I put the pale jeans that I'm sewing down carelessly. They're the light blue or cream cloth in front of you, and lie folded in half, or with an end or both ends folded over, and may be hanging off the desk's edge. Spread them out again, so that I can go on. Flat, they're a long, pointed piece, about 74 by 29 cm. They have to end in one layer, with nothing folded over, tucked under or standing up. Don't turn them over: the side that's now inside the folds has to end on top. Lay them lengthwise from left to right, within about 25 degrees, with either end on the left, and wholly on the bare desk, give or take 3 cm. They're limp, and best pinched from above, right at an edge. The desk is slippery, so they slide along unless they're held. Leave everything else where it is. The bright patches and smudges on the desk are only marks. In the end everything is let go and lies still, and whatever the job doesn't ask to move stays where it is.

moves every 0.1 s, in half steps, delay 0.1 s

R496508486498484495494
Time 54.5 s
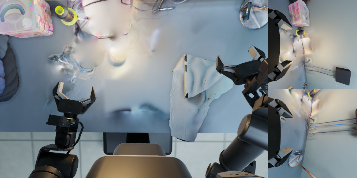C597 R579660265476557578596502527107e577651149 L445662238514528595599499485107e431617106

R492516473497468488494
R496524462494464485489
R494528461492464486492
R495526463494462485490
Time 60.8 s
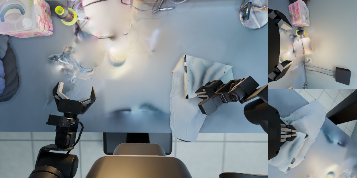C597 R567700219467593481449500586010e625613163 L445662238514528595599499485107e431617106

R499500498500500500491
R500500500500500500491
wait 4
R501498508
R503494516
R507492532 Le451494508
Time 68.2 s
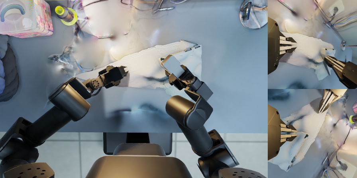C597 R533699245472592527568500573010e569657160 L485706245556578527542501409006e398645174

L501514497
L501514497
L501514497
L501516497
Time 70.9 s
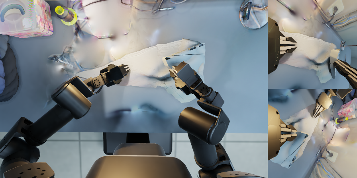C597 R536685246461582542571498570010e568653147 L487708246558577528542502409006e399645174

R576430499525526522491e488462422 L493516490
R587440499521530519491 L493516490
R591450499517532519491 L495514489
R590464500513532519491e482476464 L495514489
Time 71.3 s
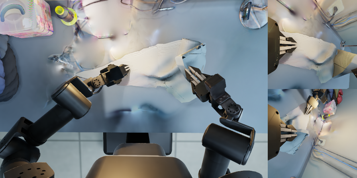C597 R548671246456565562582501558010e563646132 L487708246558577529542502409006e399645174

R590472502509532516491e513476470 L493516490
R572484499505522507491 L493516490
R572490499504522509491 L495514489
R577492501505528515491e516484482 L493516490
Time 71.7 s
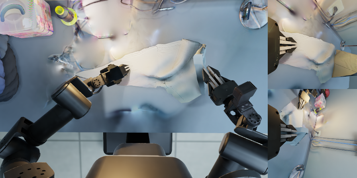C597 R561665246460555573590509543010e562643127 L487708246558577529542502409006e399645174

R572498499501524508491e520484485 L493516490
R569504498500524509491 L495516489
R577508501500528515491 L493516490
R567508499500524509491e513494494 L493516490
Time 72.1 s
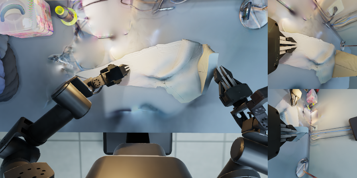C597 R573665247466549580594519528010e563641125 L487708246558577529542502409006e399645174

R568514501498524510491e513498499 L493516490
R572522501496528515491 L493516490
R562518501496522511491 L493516490
R560522502496522511491e510504507 L493516490
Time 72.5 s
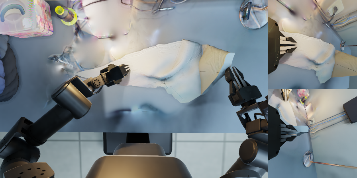C597 R584668247474548584595530512010e564641125 L487708246558576529542502409006e399645174

R569532502494528516491e511506510 L493516490
R556526499495522509491 L493516490
R551528502493522510491 L493516490
R558542503489528516491e509514520 L493516490
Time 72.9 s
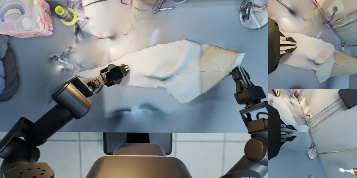C597 R593673247482549585592540497010e565643128 L487708246558576529542502409006e399645174

R549532502494520511491e519504509 L493516490
R544536500491518510491 L493516490
R548550501487524515491 L493516490
R538538503490520511491e518508516 L493516490
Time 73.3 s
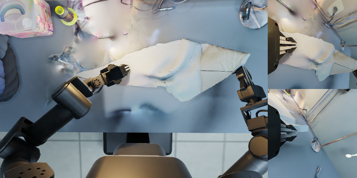C597 R601681247489553584585549481010e567645131 L487708247558576529542502409006e399645174

R532544503488518512491e525504513 L493516490
R536562497480520513491 L493516490
R528550499483516512491 L493516490
R518544501485512511491e521506517 L493516490
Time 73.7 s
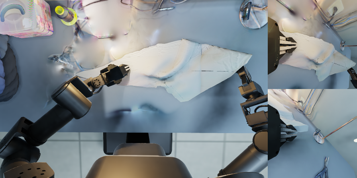C597 R607691247494560580577554465010e569647135 L487708247558576529542502409006e399645174

R515548500483514512491e527500512 L493516490
R512550497485510511491 L493516490
R505536498490506507491 L493516490
R499530498490504507491 L493516490
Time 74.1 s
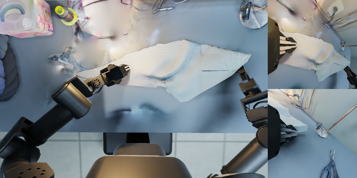C597 R610699248496566575569556454010e573648139 L487708247558576529542502409006e399645174

R495528498488502507491e530492500 L493516490
R493526499490502507491e536486493 L493516490
R491526495491500504491 L493516490
R490524493492500506491 L493516490
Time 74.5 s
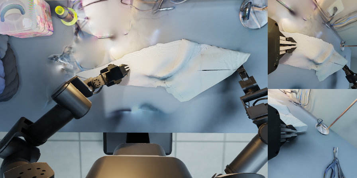C597 R611703248496570571565556449010e577648139 L487708247558576529542503409006e399645174

R489522496493500505491 L493514490
R488520497493498505491e526488495 L495514489
R488520497493498505491e534484492 L495516489
R487520495492498506491 L495516489
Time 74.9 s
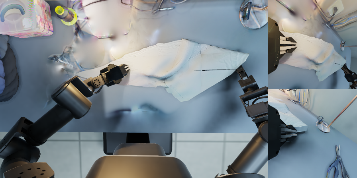C597 R612705248496572570563556446010e579647140 L487708247558577529542503409006e399645174

R486516493493498503491 L494516487
R487510495 L494516487
R488508497e510492493 L494514487
R486508498e511492495 L494514487
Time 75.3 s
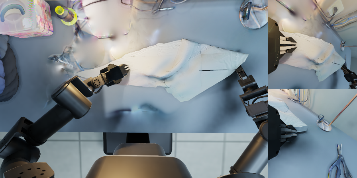C597 R612707248496573568562555445010e582646139 L487708247557577529542503409006e399645174

R487508495 L494516487
R487508495 L495516489
R487508495 L495514489
R487508495 L494514487
R487506495 L494516487
R487506495499498503517 L486488482
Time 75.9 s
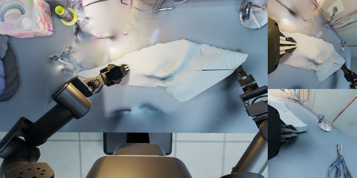C597 R612707248496573568562555445010e583645139 L487708247557577529542503409006e398645174

R487506495499498503517 L475460478
R496506495498498501514 L474436481
R508500499e521486493 L485448496
R508472488499500498506e523476477 L492468497502500499525
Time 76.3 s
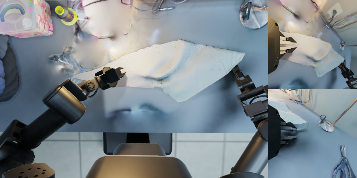C597 R609708248493573568562556445025e583644138 L482700243556578527542501409006e395642172

R507448471499500498505 L493474494499500498525
R508432468 L491472495499500498517
R510454478 L492480497502500499505
R509460481499502498526 L491474495502500499527
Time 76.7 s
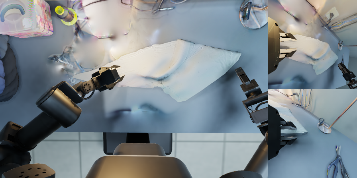C597 R609698243493573568563556446030e585640133 L481695243557578527542501409030e392640171

R506452480499502498526e518466470 L488462492500500500526
R509442476499500498540e522460466 L484454494500500500540
R508444473499500498530 L484454494500500500529
R508442474499500498540 L484454494500500500540
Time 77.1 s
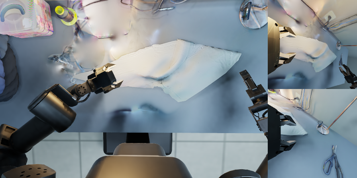C597 R610688239493574567563556445068e587635128 L478688241557578527542501409068e390638170

R507442475500500500531 L487454495502500499531
R508466483499502498520 L492470497502500499521
R508490494499502498507e509482490 L497490499500500500507
Re508488494
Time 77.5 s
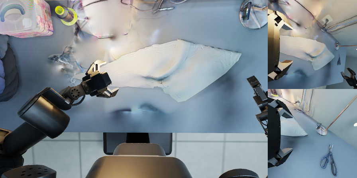C597 R611680235494574567563555445107e588630124 L476682240556578528543501410106e388636169

hold
hold
hold
hold
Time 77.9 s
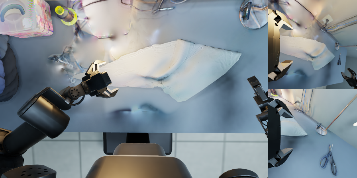C597 R611680235494574567563555445107e588629123 L476682240556578528543501410106e388636170

hold
hold
hold
hold
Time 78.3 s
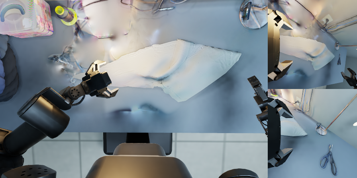C597 R611680235494574567562555445107e589629123 L476681240556578528543501410106e388636170

hold
hold
hold
hold
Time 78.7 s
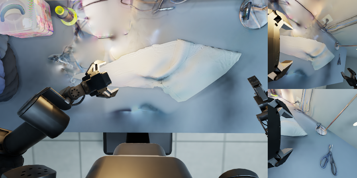C597 R611680235494574567562555445107e589629123 L476681240556578528543501410106e388636170

hold
hold
hold
hold
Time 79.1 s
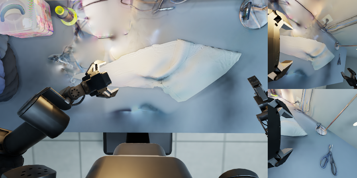C597 R611680235494574567562555445107e589629123 L476681240556578528543501410106e388636170

done
